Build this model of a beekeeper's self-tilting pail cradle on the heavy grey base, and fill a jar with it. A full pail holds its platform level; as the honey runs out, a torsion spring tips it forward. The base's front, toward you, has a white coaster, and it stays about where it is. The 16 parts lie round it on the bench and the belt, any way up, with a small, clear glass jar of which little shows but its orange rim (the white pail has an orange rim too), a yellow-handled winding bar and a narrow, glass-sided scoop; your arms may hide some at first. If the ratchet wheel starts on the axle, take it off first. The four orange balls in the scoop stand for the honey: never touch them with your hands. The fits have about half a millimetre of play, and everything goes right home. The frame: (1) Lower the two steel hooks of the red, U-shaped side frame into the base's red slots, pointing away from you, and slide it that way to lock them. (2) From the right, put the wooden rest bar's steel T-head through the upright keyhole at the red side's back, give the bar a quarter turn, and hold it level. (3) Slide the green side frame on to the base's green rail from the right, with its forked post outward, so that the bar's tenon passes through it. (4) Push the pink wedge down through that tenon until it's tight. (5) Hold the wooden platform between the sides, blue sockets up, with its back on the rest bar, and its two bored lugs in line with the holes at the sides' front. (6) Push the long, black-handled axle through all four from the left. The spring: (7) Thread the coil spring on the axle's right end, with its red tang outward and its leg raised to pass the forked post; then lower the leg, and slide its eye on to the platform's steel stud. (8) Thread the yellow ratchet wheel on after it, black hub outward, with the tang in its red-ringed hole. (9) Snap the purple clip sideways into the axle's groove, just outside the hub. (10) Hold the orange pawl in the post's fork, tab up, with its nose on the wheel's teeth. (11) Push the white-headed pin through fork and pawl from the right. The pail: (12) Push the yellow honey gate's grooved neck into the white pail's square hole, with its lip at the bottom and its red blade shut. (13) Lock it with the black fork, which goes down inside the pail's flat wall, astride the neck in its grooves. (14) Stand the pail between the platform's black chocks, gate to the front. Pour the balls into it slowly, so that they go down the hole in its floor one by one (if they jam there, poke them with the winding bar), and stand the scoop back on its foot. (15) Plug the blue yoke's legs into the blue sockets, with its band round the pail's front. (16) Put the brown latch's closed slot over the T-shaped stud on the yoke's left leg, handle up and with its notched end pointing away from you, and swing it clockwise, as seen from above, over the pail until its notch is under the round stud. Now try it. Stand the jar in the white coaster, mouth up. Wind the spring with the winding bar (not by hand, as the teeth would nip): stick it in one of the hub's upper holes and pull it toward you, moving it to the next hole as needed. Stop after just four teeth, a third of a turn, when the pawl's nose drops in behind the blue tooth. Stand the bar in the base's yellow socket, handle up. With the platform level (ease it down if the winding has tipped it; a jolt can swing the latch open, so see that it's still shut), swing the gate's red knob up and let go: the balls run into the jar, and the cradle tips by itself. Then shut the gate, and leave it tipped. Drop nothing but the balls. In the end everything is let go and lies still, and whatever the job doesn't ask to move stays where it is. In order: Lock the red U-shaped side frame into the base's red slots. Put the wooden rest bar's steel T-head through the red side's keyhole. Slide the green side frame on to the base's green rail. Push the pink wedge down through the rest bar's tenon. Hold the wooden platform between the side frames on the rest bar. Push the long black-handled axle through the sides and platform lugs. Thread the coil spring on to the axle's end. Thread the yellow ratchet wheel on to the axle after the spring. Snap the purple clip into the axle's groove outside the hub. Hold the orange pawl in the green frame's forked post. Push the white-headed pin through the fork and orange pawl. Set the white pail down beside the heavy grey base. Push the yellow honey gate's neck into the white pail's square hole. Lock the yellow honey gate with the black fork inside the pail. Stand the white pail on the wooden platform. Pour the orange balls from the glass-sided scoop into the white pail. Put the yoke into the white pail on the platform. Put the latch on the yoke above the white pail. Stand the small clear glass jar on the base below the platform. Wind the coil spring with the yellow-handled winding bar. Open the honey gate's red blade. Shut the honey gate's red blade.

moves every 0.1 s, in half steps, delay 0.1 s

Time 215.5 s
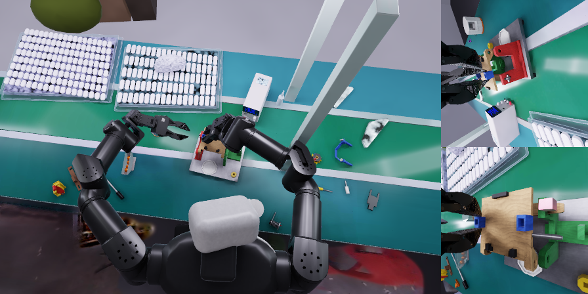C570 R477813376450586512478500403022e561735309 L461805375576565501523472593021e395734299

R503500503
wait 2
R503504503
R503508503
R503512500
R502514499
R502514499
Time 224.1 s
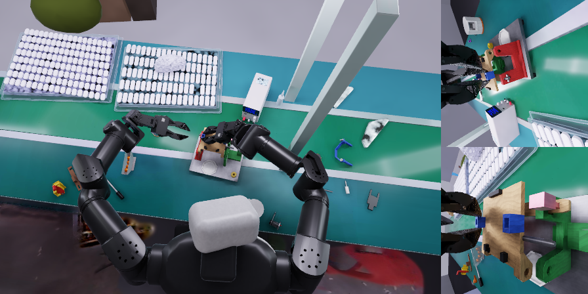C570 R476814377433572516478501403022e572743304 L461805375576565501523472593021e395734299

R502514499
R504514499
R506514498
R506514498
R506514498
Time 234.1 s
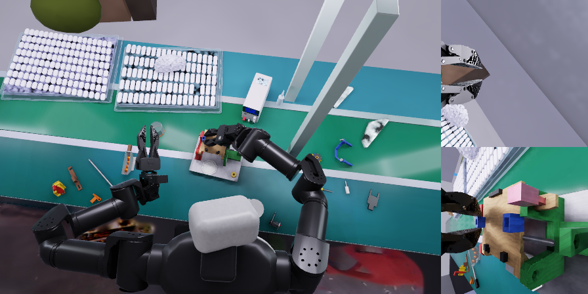C570 R476820376432571517478502403022e572746302 L427755364499467595580557521022e369734256

hold
L497502503e500500500
L487510506496496498500e500500500
L472520513493492498500e500500500
L455528518490488498500e500502500
L441538522485482497500e500502497
L429548524482478497500e502502499
L421554523481476495500e502504499
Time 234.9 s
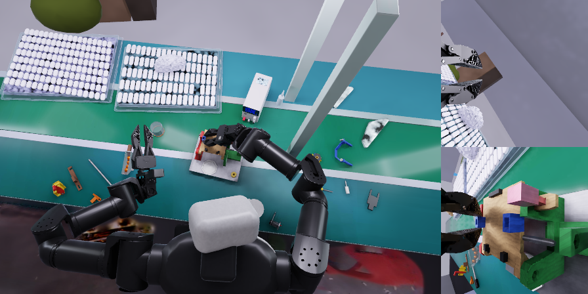C570 R476820376432571517478502403022e572746302 L415764368486479597579557524022e369734255

L410564519477472493500e502504499
L402570512474470493500e500504497
L396576505472468491500e500502497
L391582496470466488500e500504497
L391586483469464487500e500504497
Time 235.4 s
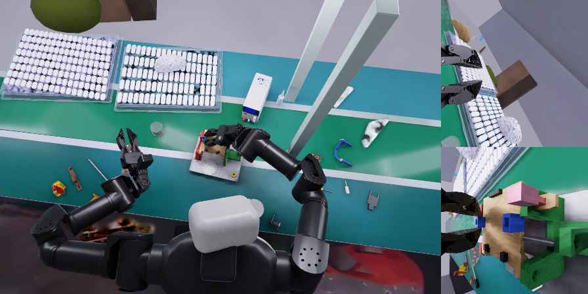C570 R476820376432571517478502403022e572746302 L389784370459506591576558531022e369734255

L392588472469464484500e500504497
L398592459468462482500e500504497
L404592449466462481500e502504496
L416590437467462478500e501504494
L426586431467462475500e501502494
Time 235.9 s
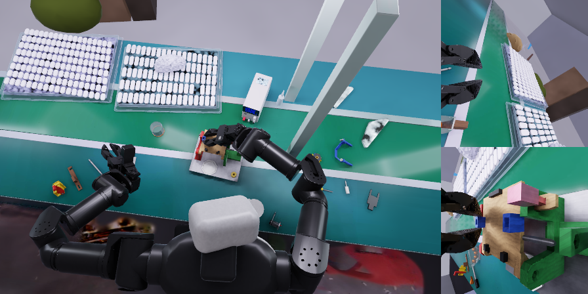C570 R476820376432571517478502403022e572746302 L367806359438537569574556537022e369735254

L441582424469464474500e501502494
L456576420470464473500e499502493
L472572417470466470500e499502493
L486564419474466467500e499502493
L500554423475468466500e499502493
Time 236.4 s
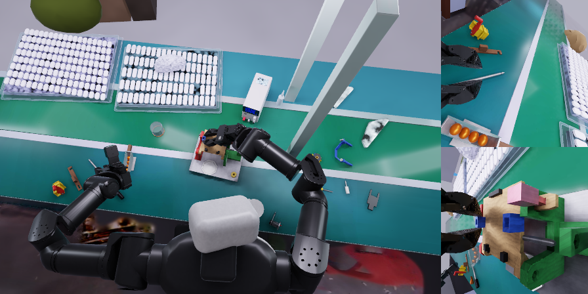C570 R476820376432571517478502403022e572746302 L356827338436570532575548546022e369735253

L512546429477470465500e499502493
L522536438480470465500e501502494
L530528445484472467500e501502494
L535520454486476467500e499500493
L537514460488478469500e499500493
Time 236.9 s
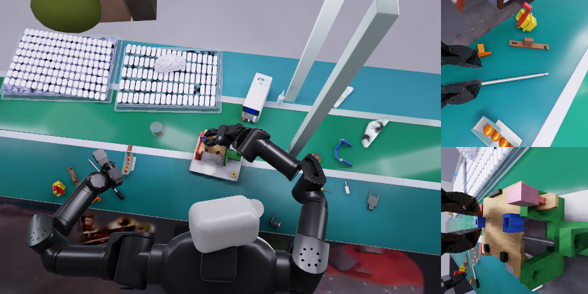C570 R476820376432571517478502403022e572746302 L364838319461592500575532558022e369735252

L537508470492478471500e501502494
L537504475493480472500e501502494
L533500484494484477500e499502496
L528496490495488481500e500500497
L522496492497490484500e500500497
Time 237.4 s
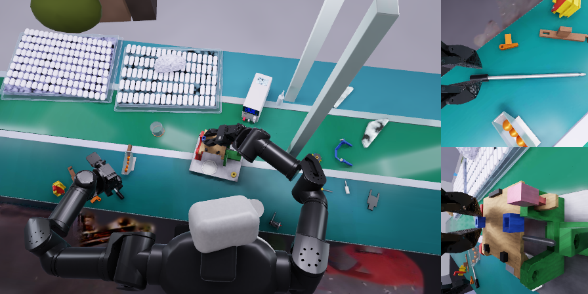C570 R476820376432571517478502403022e572746302 L373839314482598489571521567022e369735250

L516496497498492488500e499500496
L509498498499494493500e500502497
Le500502497
hold
hold
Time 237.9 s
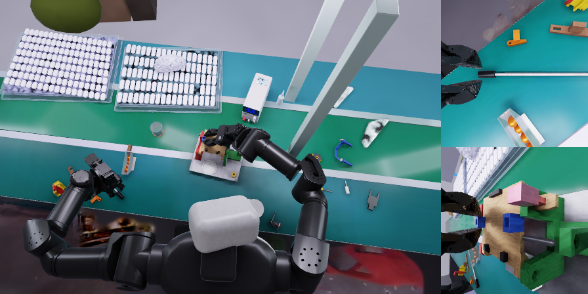C570 R476820376432571517478502403022e572746302 L376838313490599487570516570022e369736250

hold
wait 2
L499512498500500500511
L497524497500500500511
L499532496500500500508
L500526497
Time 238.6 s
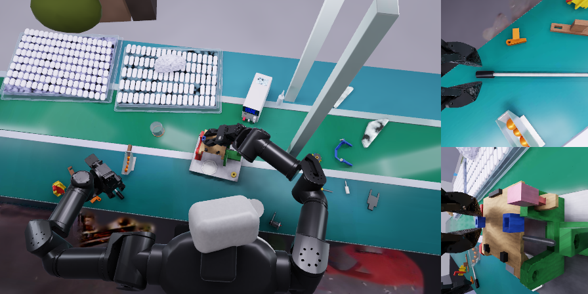C570 R476820376432571517478502403022e572746302 L375841313490599487569516570030e370738250

L499524496
L497526497
L498530494
L499524496e503506507
L500518497e502502509
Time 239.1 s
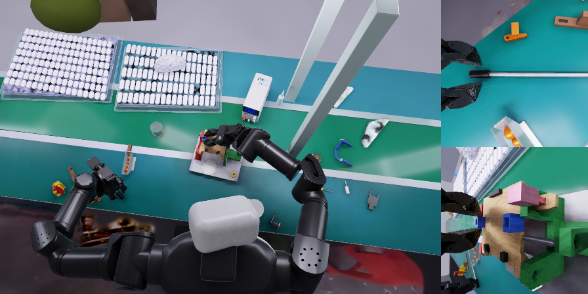C570 R476820376432571517478502403022e572746302 L376848311491599488569515570031e372742250

L496514498
L494508499498500501469
L499504498500500500469
L499502498500500500477
L500502497500500500482
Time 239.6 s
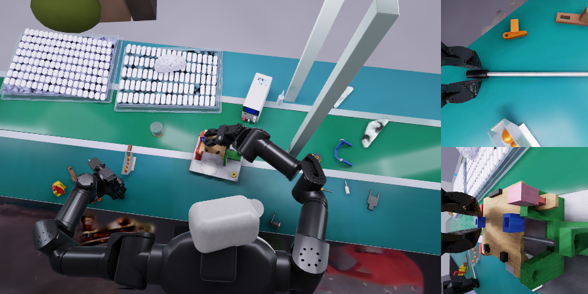C570 R476820376432571517478502403022e572746302 L375850312490599487569516570019e372742251

L500502497498500501482
L500502497498500501482
L500490497
L499478498
L497470503
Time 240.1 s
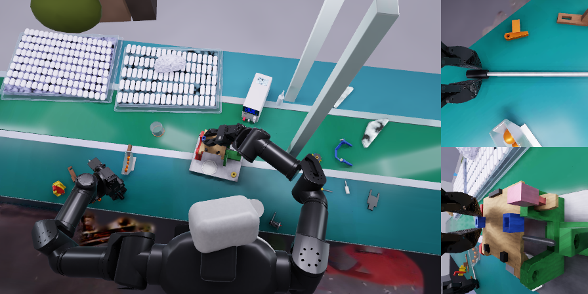C570 R476820376432571517478502403022e572746302 L375848311491599486569516570019e371741251

L495468504
L497468503
L497466503
L497466503
L497468503
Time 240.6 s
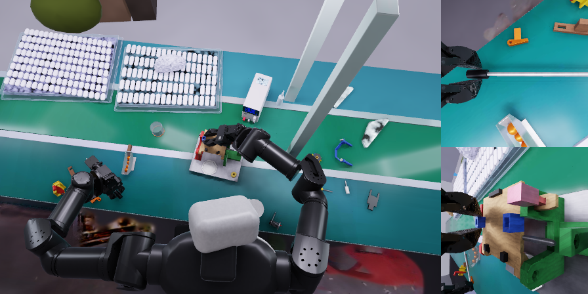C570 R476820376432571517478502403022e572746302 L375841311491599487569516570019e369735250

L497480503
L497492503e495482504
Le498488504
hold
hold
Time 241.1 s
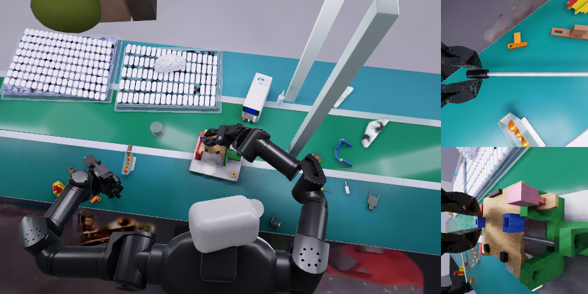C570 R476820376432571517478502403022e572746302 L375838311490599487569517570019e367730251

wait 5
L495498504501502502490e498494501
L482496512506510508490e497486503
L462488526511518517490e494474505
L450480540516526523490e492464509
L443470554520536528490e493454513
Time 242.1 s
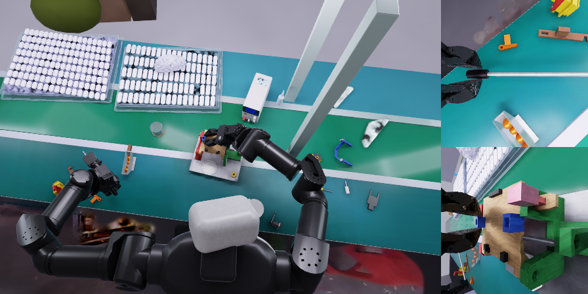C570 R476820376432571517478502403022e572746302 L370837316481598494574518565019e367726252

L448462563520546531490e494448515
L457452574522552531490e495442519
L475448577520556528490e499438521
L491448572516558526490e502440522
L512450575514562524490e505444525
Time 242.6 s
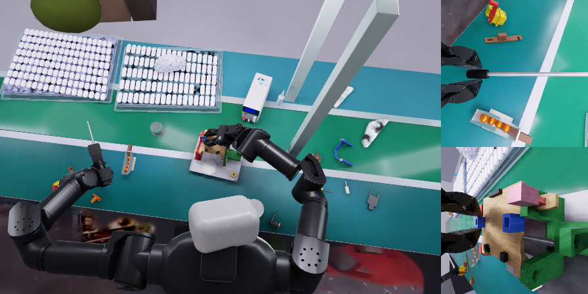C570 R476820376432571517478502403022e572746302 L359825336461587529591531528019e366712257

L526454564512560521490e506446523
L536464548505554516490e509452521
L536474532502546512490e508462519
L532480523502534509490e507470515
L520490512501520507490e505482509
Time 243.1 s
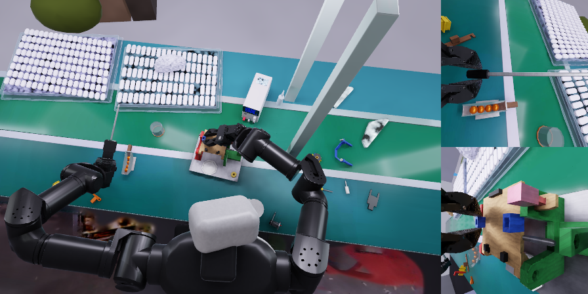C570 R476820376432571517478502403022e572746302 L367815348468580551590542489019e367701261

L510498502500508503490e501494504
hold
hold
hold
hold
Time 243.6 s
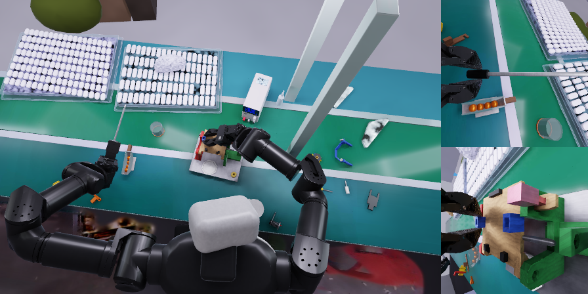C570 R476820376432571517478502403022e572746302 L368815349469580552589543486019e368700262

L497498505501502502490e501498502
L495494519503508503490e502496506
L492488535503518507490e504494512
L491480556507526512490e507492518
L497478567509532514490e510492525
L507478572505540516490e512492531
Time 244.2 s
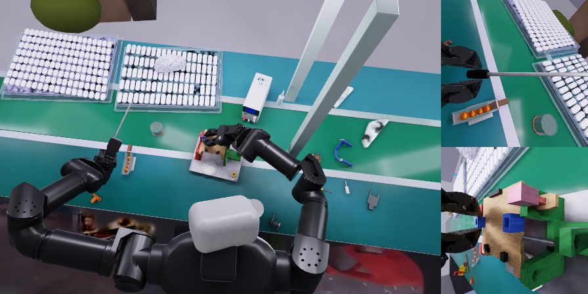C570 R476820376432571517478502403022e572746302 L368812359475575561582550472019e369698266

L518482576505548519490e515494537
L533488576501552520490e517496543
L546500566496556521490e519502546
L559508560495558522490e521506548
L565522545490558523490e523512548
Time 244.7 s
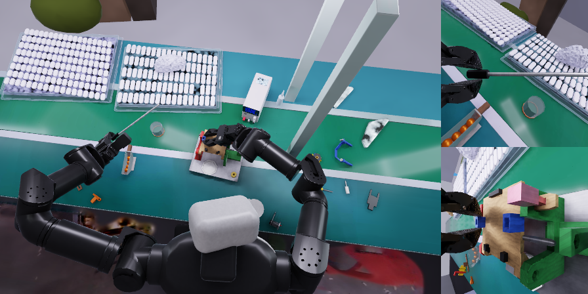C570 R476820376432571517478502403022e572746302 L377810375492572568553561441019e373698275

L569534531486558521490e523516548
L566542521485556523490e524520545
L560548511485552523490e523524541
L555548502485544520490e522524536
L544544498487538518490e520524531
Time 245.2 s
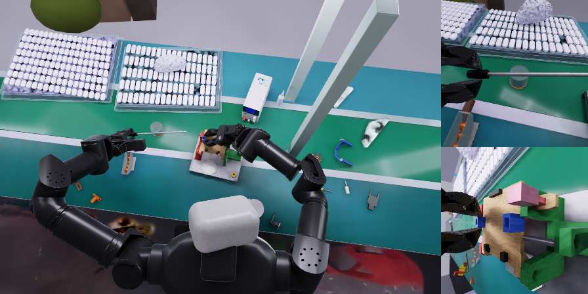C570 R476820376432571517478502403022e572746302 L395821380510582556500556417019e379702286

L535538495488532517490e517522525
L525530495492522512490e512518518
L514518499497512505490e508510509
L504506502e503504503
hold
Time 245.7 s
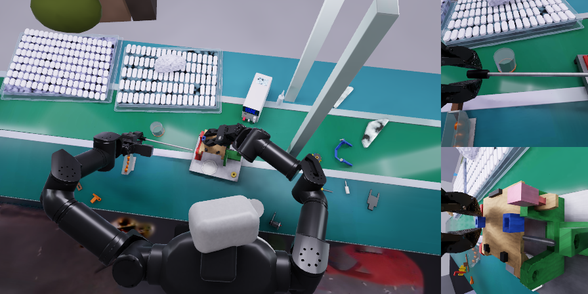C570 R476820376432571517478502403022e572746302 L400827378512587549480550416019e382706290

L498498504
hold
hold
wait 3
L503498497
L506494495
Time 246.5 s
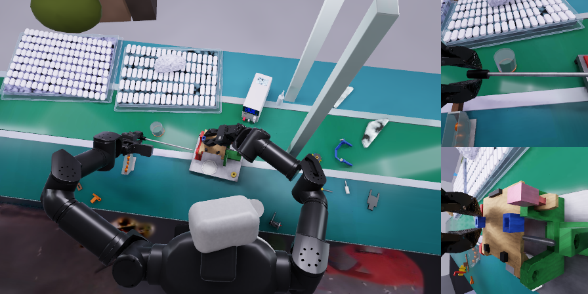C570 R476820376432571517478502403022e572746302 L400827379512586549480550416019e382706291

L507496497
L505500496
L506502495
L509500495
L509500498
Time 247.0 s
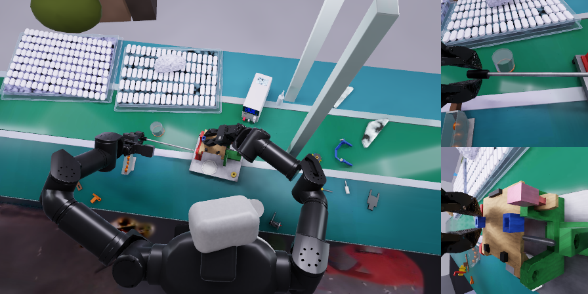C570 R476820376432571517478502403022e572746302 L402827378512586549480550416019e382705290

L507500499
L506500498
L504500499
hold
hold
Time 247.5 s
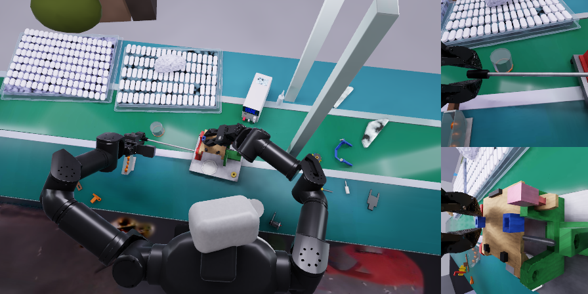C570 R476820376432571517478502403022e572746302 L403827377512587549480550416019e382705290

L503498500
L507498499
L509498498
L510500500
L508500501
L508500501
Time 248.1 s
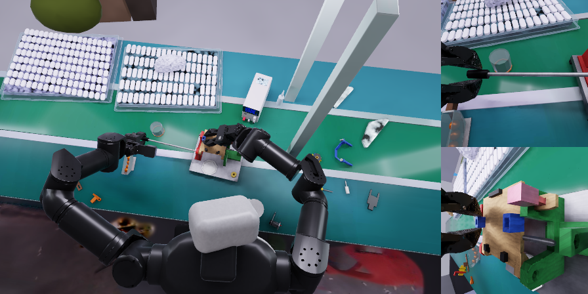C570 R476820376432571517478502403022e572746302 L404827377512586549480550416019e382705291

L509500498
L509500498
L509500498
L508500501
L510500500
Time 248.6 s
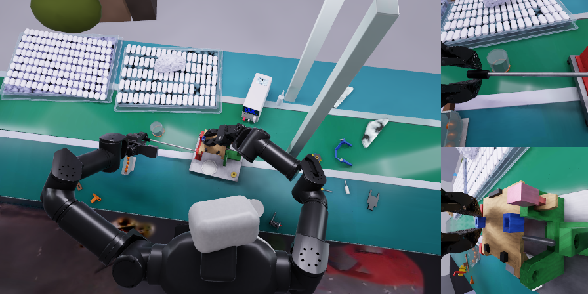C570 R476820376432571517478502403022e572746302 L406827377512586549480550416019e382705291

L509500498
L506500498
hold
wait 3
L506498501
L507500499
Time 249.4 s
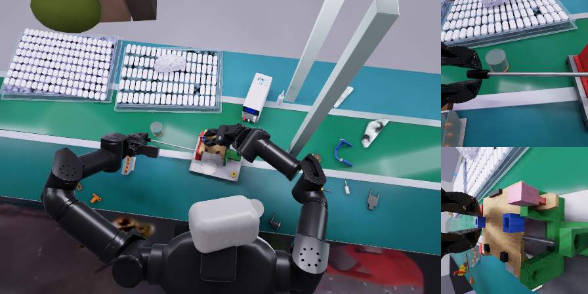C570 R476820376432571517478502403022e572746302 L407827377512587549480550416019e383705291

L510500500
L509500498
L509500498
L509500498
L507500499
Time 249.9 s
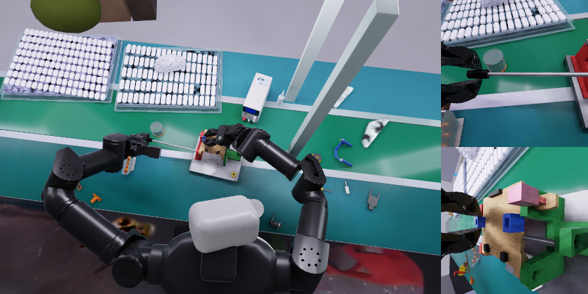C570 R476820376432571517478502403022e572746302 L409827376512586549480550416019e383704292

L507500499
L509498498
L509498498
L509500498
L507500499
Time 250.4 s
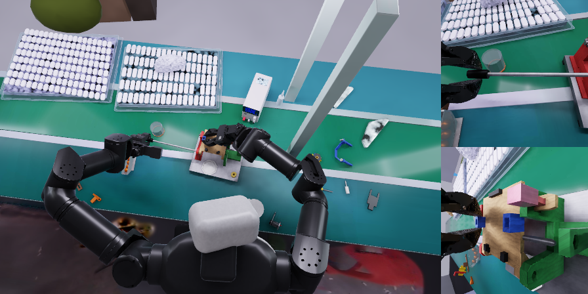C570 R477820376432571517478502403022e572746302 L410827376511586549480550416019e383704292

L507500499
L507500499
L507500499
L506500501
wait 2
L496500501
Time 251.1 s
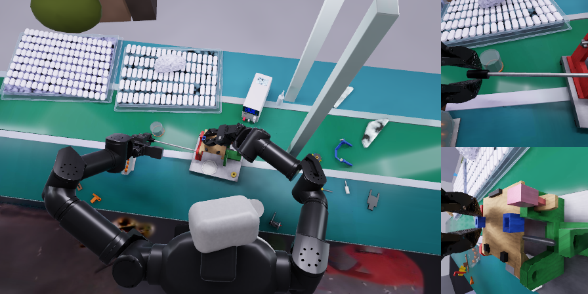C570 R476819376432571517478502403022e572746302 L411827376512586549480550416019e384704293

L496500501
L496500501
L496500501
L496500501
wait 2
L509500495
L521500494
L522500495
L529500495
L532500492
L529500495
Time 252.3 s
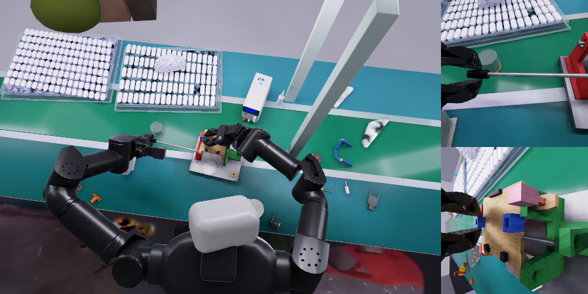C570 R476820376432571517478502403022e572746302 L415827375511586549481550416019e385704294

L529500495
L531500493
L528500493
L529500492
L528500493
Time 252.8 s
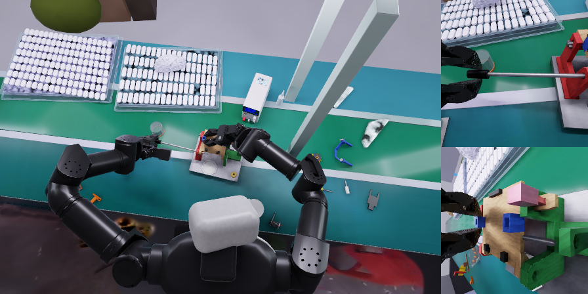C570 R476820376432571517478502403022e572746302 L419827374511586549481550416019e386704295

L531500493
L529500495
L525500493
L528500493
L523500494
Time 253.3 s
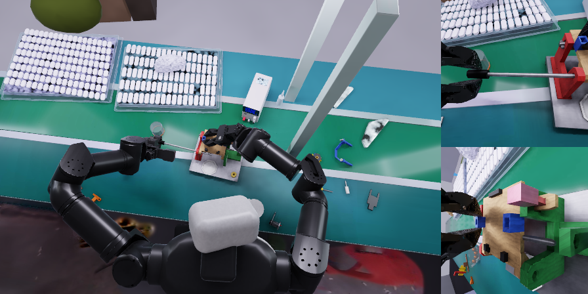C570 R476820376432571517478502403022e572746302 L425827373511586549481550416019e388703297

L522500495
L519500495
L519500495
L517500496
L517500496
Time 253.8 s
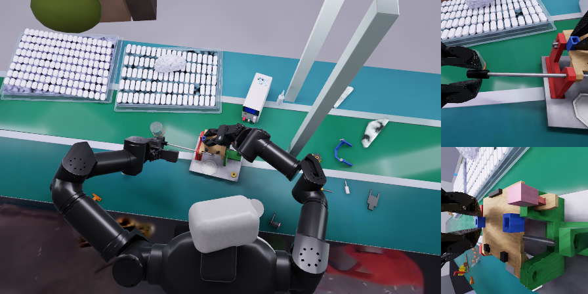C570 R476820376432571517478502403022e572746302 L427827372511586549481550416019e389703298

L517500496
L517498496
L519498495
L521500494
L516500495
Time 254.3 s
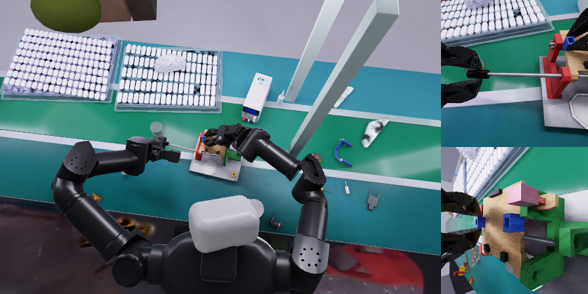C570 R476820376432571517478502403022e572746302 L430827372511586549481550416018e389704298

L515500496
L515500496
L515500496
L515500496
L515500496
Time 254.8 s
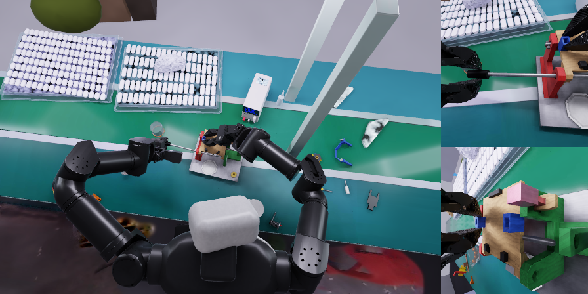C570 R476820376432571517478502403022e572746302 L431827371511586549481550416018e390704299

L513500497
L513500497
L507500497
L506498498
L506500498
L506500498
L506500498
L506500498
L506500498
L504500499
hold
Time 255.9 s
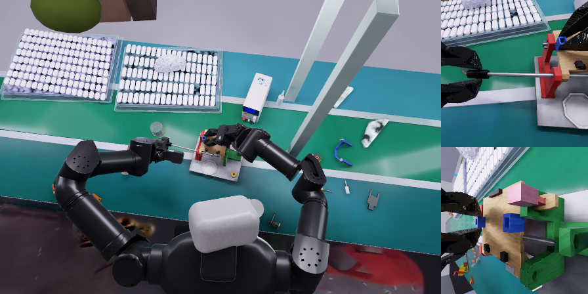C570 R476820376432571517478502403022e572746302 L433827371511586549480550416018e391704299

L510500497
L516500495
L522500495
L520500496
L513500497
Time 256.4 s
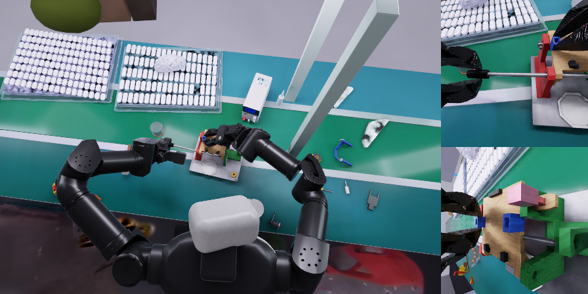C570 R476820376432571517478502403022e572746302 L435827370512586549480550416018e392704300

L513498497
L517498496
L520500496
L522500495
L525498495
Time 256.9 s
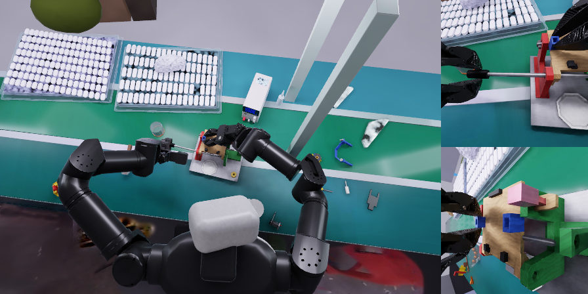C570 R476820376432571517478502403022e572746302 L436827370510586549481550416018e393704301

L525498495
L527498496
L531498493
L533498494
L535498492
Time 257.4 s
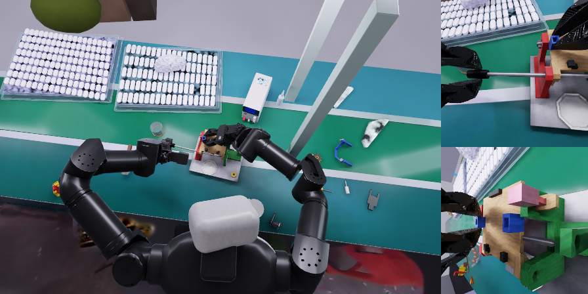C570 R477820376432571517478502403022e572746302 L436827370509587549481550416018e393704302

L536496494
L538496493499504496490
L530496496
L517498499
L517498499
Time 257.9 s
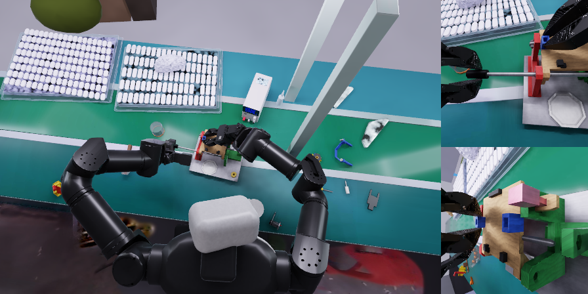C570 R477820376432571517477502403022e572746302 L440827369510587549481550415018e395704303

L517498499
L517498499
L517498499
L517498499
L517498499
L517498499
L517498499
L517498499
L517498499
L517498499
L517498499
L517498499
L517498499
R500500500500500500514 L517498499
R500500500500500500509 L517498499
R500500500500500500507 L517498499
